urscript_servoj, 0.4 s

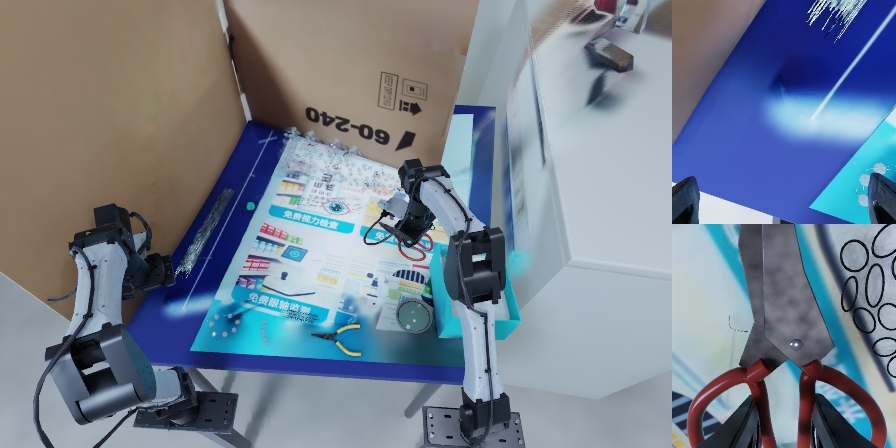R joints 16 137 121 -75 0 -37, 444 -189 46, -2 -1 -100, 79 -61 -1, 28. L joints 24 76 63 -68 0 0, 225 413 135, 14 7 -99, 41 -91 0, 84. Camera -154 -13 972, 57 2 -82, 6 -100 1
servoj([0.2709, 2.3842, 2.1130, -1.3149, 0.0030, -0.6508]) # right
rq_move(183) # right
servoj([0.4267, 1.3340, 1.0967, -1.1800, -0.0013, 0.0054]) # left
rq_move(37) # left

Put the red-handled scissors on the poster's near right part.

servoj([0.2711, 2.3690, 2.1238, -1.3288, 0.0030, -0.6506]) # right
rq_move(196) # right
rq_move(36) # left
